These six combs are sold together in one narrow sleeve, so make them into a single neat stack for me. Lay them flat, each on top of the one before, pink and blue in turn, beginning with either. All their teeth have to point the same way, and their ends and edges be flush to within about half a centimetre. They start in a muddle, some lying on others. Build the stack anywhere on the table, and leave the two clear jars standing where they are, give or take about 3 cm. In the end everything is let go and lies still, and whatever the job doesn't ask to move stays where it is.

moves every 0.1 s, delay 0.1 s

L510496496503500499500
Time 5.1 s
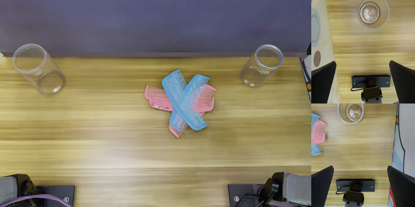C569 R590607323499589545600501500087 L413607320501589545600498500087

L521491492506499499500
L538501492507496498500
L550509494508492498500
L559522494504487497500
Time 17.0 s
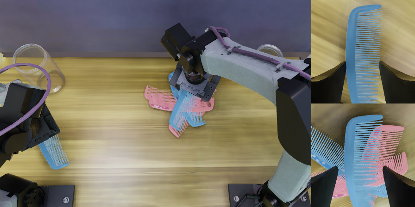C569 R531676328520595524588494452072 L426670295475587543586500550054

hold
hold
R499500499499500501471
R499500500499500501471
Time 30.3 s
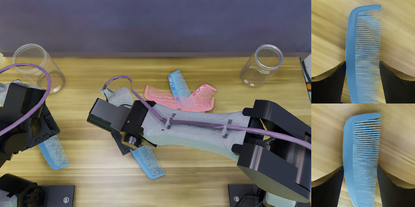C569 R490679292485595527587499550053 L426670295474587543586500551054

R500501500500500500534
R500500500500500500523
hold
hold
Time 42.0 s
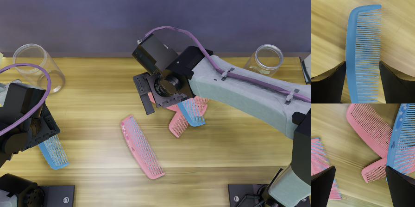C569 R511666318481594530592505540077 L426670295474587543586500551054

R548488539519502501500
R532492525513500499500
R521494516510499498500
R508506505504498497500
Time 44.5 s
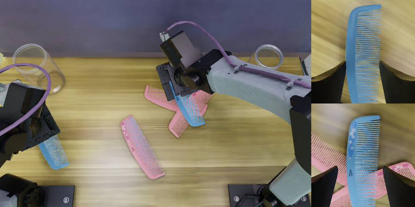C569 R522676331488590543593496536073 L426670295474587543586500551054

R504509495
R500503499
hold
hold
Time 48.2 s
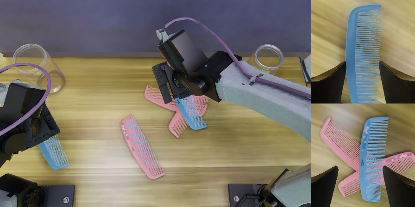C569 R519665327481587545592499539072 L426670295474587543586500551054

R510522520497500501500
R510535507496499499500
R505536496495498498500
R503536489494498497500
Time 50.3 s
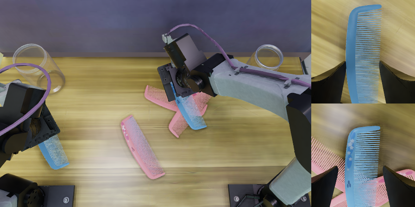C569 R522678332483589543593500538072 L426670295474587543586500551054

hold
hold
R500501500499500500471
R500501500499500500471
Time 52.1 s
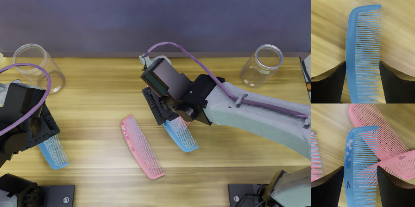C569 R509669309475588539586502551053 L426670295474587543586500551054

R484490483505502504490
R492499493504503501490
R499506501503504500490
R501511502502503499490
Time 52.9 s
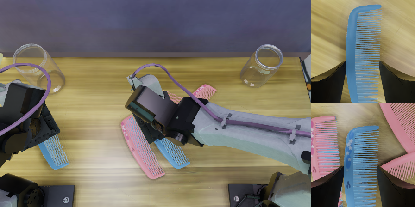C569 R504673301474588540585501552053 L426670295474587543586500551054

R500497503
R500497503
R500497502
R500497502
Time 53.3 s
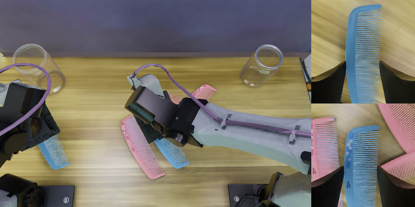C569 R504673301475587542586500551053 L426670295474587543586500551054

R500497501
R499497501
R499498501
R499498500
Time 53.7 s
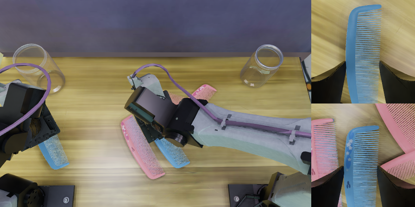C569 R504673302476587543586499551053 L426670295474587543586500551054

R499498500
R499498500
R499498500
R499498500
R499498500
R499498500
R489491500501499503490
R479484501501499504490
R466484495501500504490
R456488491501501504490
R458501488
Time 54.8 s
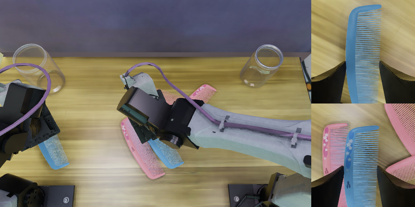C569 R497669300471585543585502552053 L426670295474587543586500551054

R466508488499503499490
R479514494499504498490
R488519497500504499490
R498520500500503498490
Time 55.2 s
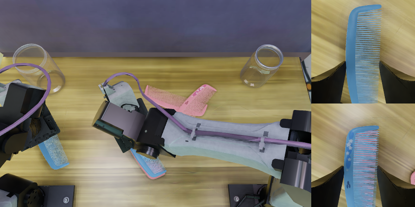C569 R487671295471586543585502552053 L426670295474587543586500551054

R503520500499502497490
R507519500499501496490
R507518499499501495490
R507515500499501496490
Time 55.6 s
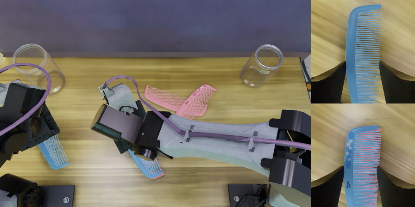C569 R486673295471585543586503551053 L426670295474587543586500551054

R506513500499501496490
R505512500499500496490
R505511500499500496490
R505511500499500496490
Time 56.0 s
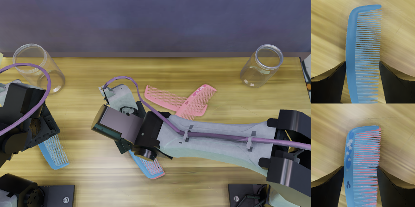C569 R486674295472586543586503551053 L426670295474587543586500551054

R505509500499500497490
R504505501
R503503501
R502502500
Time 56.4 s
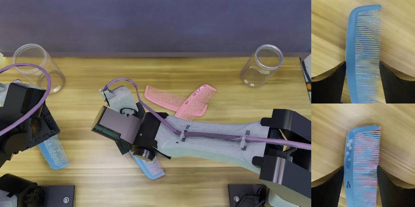C569 R487676295474586543586501551053 L426670295474587543586500551054

R502502500
hold
hold
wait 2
R500500500500500500535
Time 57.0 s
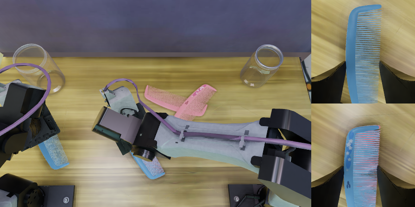C569 R487677295474587543586501551053 L426670295474587543586500551054

R500500500500500500535
R500500500500500500524
hold
hold
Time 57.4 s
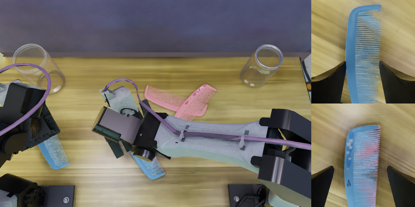C569 R487677295474587543586501551086 L426670295474587543586500551054

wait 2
R494478502502500504500
R487456504503500508500
R494447514502506509500
R497439525502511511500
R520450536496525509500
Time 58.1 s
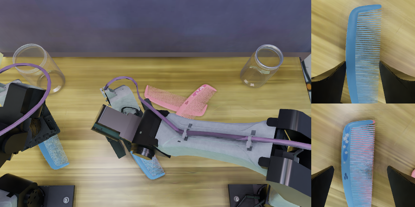C569 R490672295478588542587499549086 L426670295474587543586500551054

R540465541489538506500
R556482544482550505500
R559491545479556508500
R557495545479558512486
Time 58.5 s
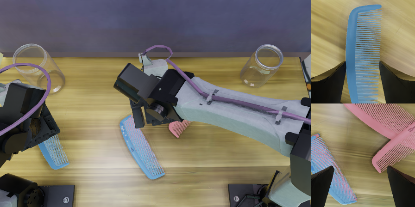C569 R510667308500594533599496511086 L426670295474587543586500551054

R556499542479558514486
R542498534482550515492
R531495528486543516500
R513499516492528513500
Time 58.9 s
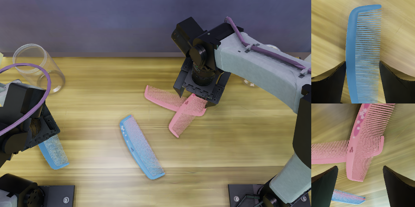C569 R533669321508599508588497452073 L426670295474587543586500551054

R502505506495518510500
R493508499497508507500
R488510495497503505500
R488507496498501504500
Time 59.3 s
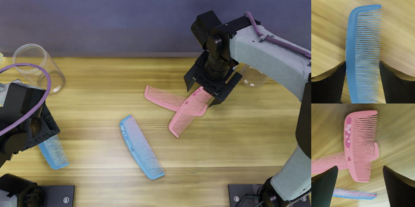C569 R536670322503600501578499437073 L426670295474587543586500551054

R489503497499500503500
R490501498500500503500
R491500499500500503500
R492500499500501503500
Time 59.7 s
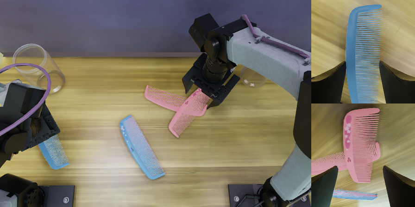C569 R535672322502600500578498438073 L426670295474587543586500551054

R493500499500501503500
R493500500500501503500
R493499500500501503500
R494499500
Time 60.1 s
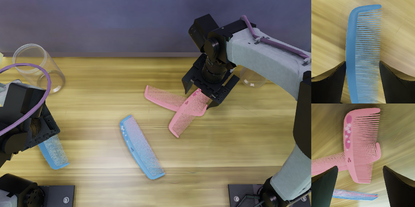C569 R535672322502600500578499438073 L426670295474587543586500551054

R496499500
R497499500
hold
hold
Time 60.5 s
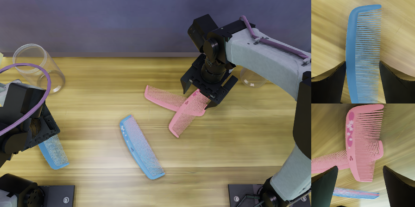C569 R534672321500600500578500437073 L426670295474587543586500551054

hold
hold
R506503504
R512506507
R512513505
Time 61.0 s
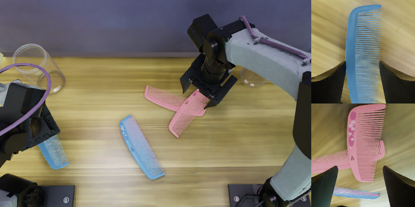C569 R533672322499600501578501437073 L426670295474587543586500551054

R511520502
R505522497498498499500
R500519495498498498500
R498512495
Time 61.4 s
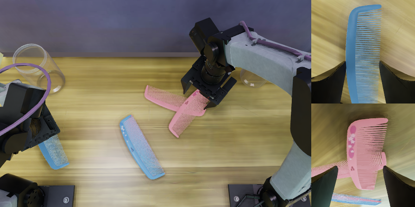C569 R534677323499600501577502437073 L426670295474587543586500551054

R498508495
R499505496
R501504497
R502503498
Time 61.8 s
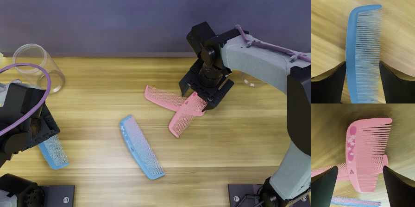C569 R533679322499600501578501438073 L426670295474587543586500551054

R502503498
R502503498
R502503498
R502502499
R502502500
hold
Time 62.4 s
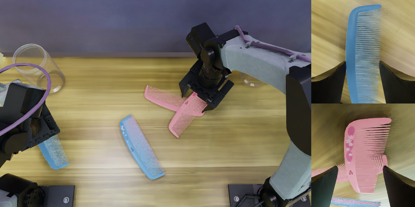C569 R533680322499600500578501437073 L426670295474587543586500551054

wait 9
R501501500500500500470
R501501500500500500470
R500501501500500501483
R499501501500500501490
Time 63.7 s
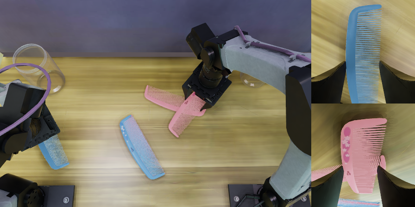C569 R534680322500600500578500437054 L426670295474587543586500551054

R499500501500500501490
R499500501500500501490
R496480507504500503490
R492459513508500505490
R490448510508494504490
R487439508509489505490
R474455497506474504490
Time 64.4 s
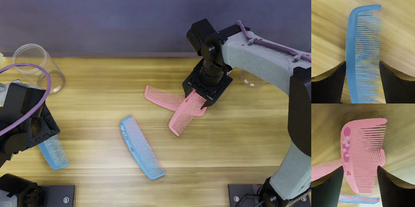C569 R534675322500600500579500439054 L426670295474587543586500551054

R462475485503461502490
R450486475502449501490
R447491471501442500490
R448490472501438500490
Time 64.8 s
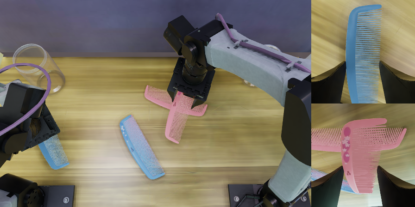C569 R521669316499600502596501474054 L426670295474587543586500551054

R450488474502437501490
R459488480502444502490
R467488484502451502490
R481494491501466502490
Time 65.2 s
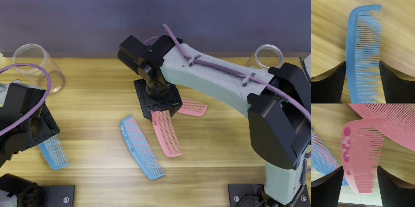C569 R506670306499600501594500534054 L426670295474587543586500551054

R490500495500477502490
R497503496499490501490
R498505496499499501490
R500503494
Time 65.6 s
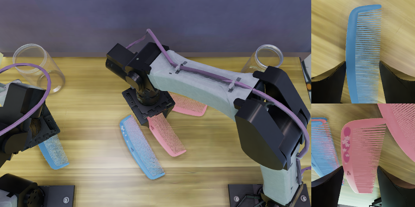C569 R503672305499600501585500553054 L426670295474587543586500551054

R500501493498503500490
R498498494498503500490
R497496495499503501490
R497495495
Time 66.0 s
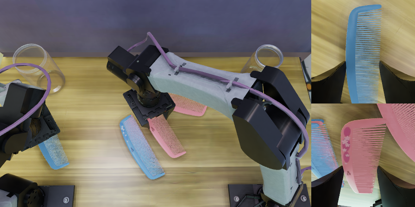C569 R504673304500600501586500552054 L426670295474587543586500551054

R498495495
R498495496
R498495496
R498494497
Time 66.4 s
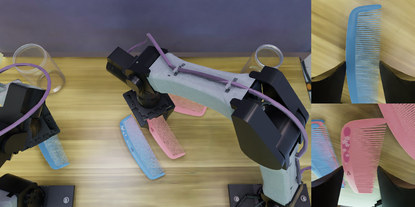C569 R504673304500600500586500550054 L426670295474587543586500551054

R499495498
R499495499
R499495500
R499495500
R499495500
R499495500
R499495500
R499496501
